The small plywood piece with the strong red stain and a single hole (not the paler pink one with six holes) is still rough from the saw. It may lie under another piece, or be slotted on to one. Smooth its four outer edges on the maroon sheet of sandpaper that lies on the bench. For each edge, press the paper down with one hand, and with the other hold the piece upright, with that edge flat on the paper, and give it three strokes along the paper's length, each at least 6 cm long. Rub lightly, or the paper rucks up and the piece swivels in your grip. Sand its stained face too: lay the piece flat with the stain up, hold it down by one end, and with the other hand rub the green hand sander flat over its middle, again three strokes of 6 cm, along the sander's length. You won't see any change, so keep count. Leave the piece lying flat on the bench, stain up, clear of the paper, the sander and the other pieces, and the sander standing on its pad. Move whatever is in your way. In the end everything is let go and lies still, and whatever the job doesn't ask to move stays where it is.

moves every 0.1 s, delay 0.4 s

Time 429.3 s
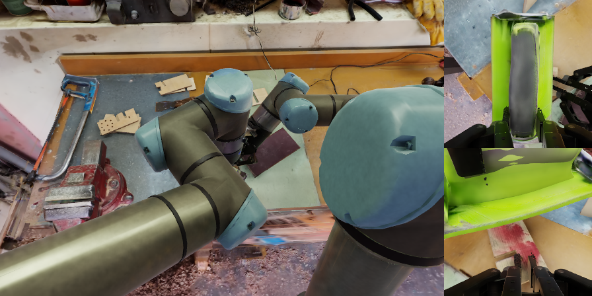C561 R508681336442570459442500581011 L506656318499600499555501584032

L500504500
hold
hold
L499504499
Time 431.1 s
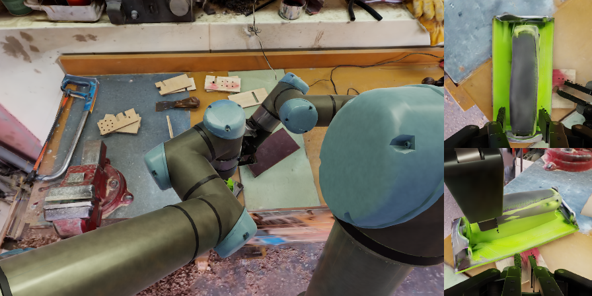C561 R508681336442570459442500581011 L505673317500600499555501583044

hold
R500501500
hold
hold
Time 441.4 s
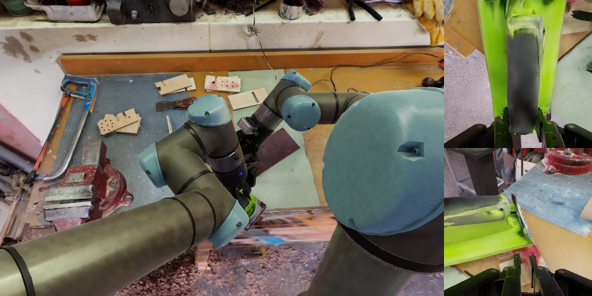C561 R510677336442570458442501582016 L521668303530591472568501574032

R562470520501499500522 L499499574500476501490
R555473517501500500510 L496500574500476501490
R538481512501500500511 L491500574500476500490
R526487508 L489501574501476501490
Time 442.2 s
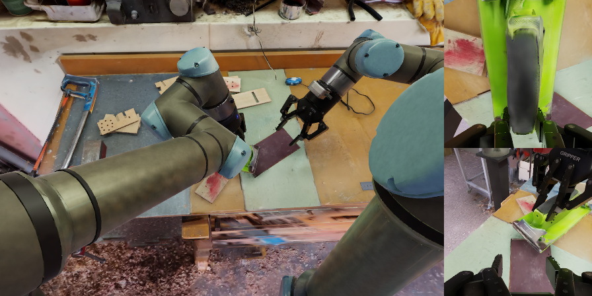C561 R551657348442570459442500582058 L520664344538592489527500596032

L494518527500491500490
L497519512500496500490
L500516500
L500513499
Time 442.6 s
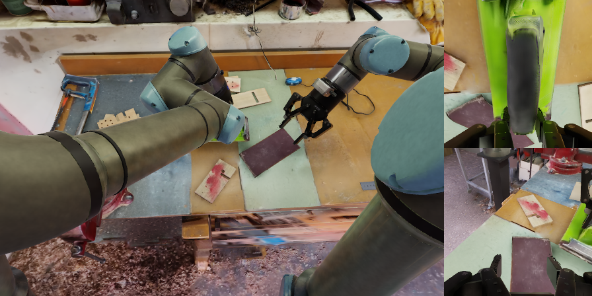C561 R553656349442570459442500582059 L515666368539592500500500600032

L501509500
L501508500
L501504500
hold
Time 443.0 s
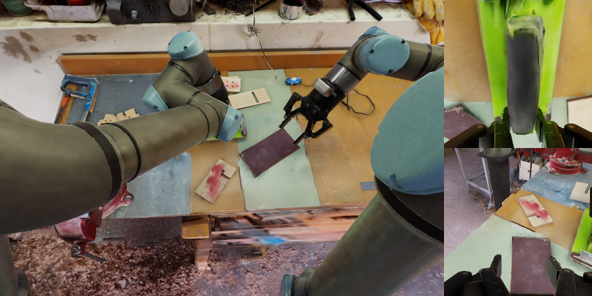C561 R553656349442570459442500582059 L514672373539592502494500600032

hold
hold
L500501499500500501529
L500501499500500501529
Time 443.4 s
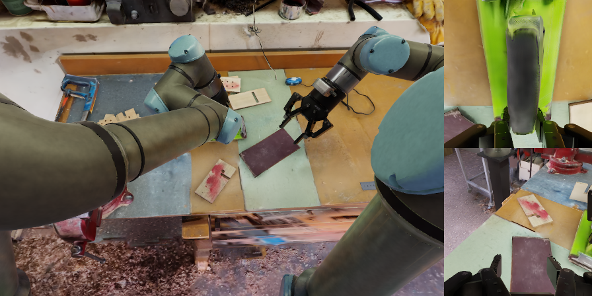C561 R553656349442570459442500582059 L514674373539592502494500600032

L500500500500500500529
L500499500500500500519
L498494500500500500506
L495489500
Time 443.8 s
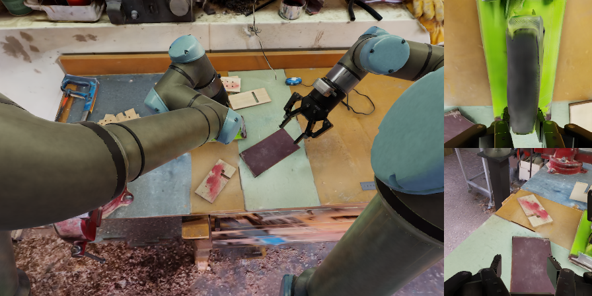C561 R553656349442570459442500582059 L514674373539592502494500600036

L491471500
L487457500
L488447501
L493446501
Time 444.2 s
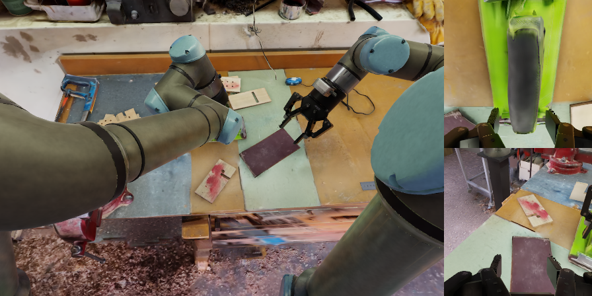C561 R553656349442570459442500582059 L514674373538592501494501600060

L497458501
L498470501
L499487501
L500492501
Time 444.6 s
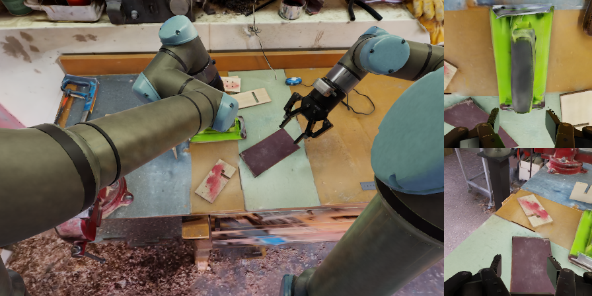C561 R553656349442570459442500582059 L510660372538592501494501600060

L500497500
L500498500
hold
hold
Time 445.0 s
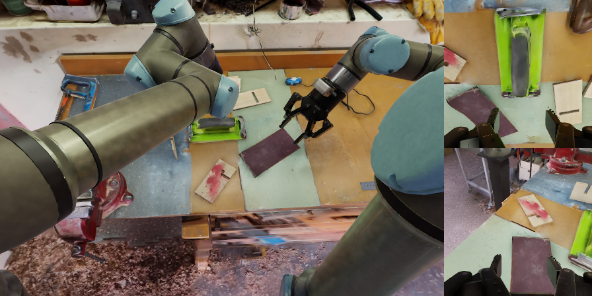C561 R553656349442570459442500582059 L509651373538592501494501600060

hold
hold
hold
hold
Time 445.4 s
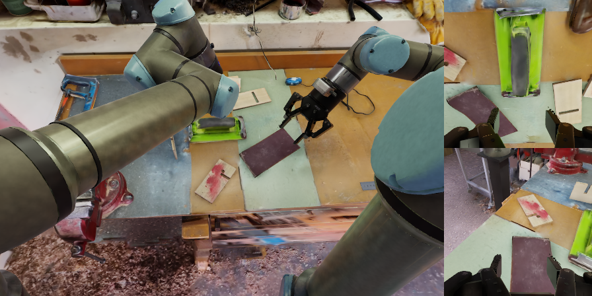C561 R553656349442570459442500582059 L509650373538592502494500600060

hold
hold
hold
hold
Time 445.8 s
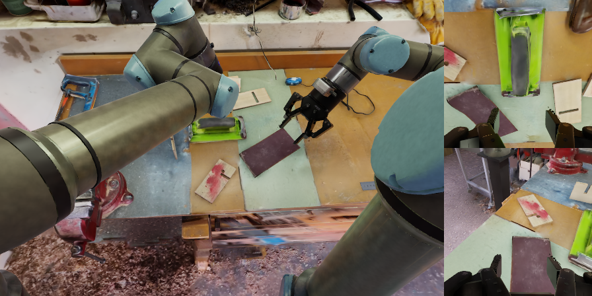C561 R553656349442570459442500582059 L509650373538592502494500600060

hold
hold
hold
hold
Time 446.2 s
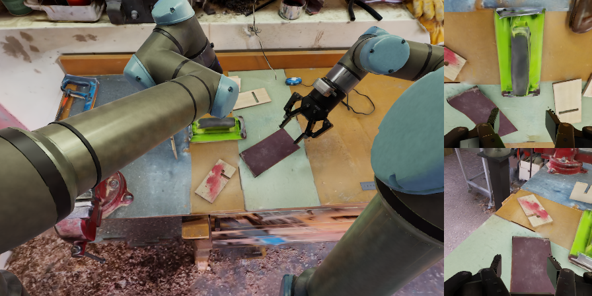C561 R553656349442570459442500582059 L509650373538592502494500600060

done
